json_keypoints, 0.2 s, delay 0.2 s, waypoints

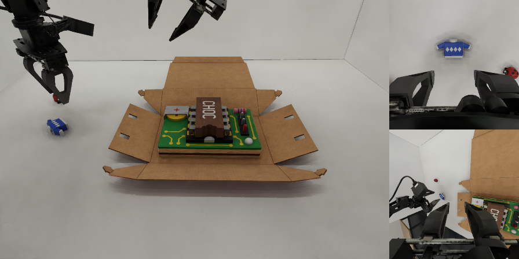R 367 64 209, 21 53 -82, -2 -84 -54, 38. L 338 303 89, 1 0 -100, 68 74 1, 60. Camera -110 -3 320, 80 2 -60, 2 -100 -1
{"right": {"points": [341.9, 0.3, 308.1, 367.9, 87.8, 225.0, 366.9, 39.3, 193.7]}, "left": {"points": [336.5, 302.4, 208.9, 364.7, 332.2, 89.3, 310.6, 273.4, 88.6]}}

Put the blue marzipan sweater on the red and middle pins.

{"right": {"points": [339.7, 0.5, 311.7, 366.8, 88.1, 229.2, 365.6, 40.7, 198.0]}, "left": {"points": [331.6, 304.7, 161.1, 360.3, 334.2, 41.4, 305.7, 274.9, 40.8]}}
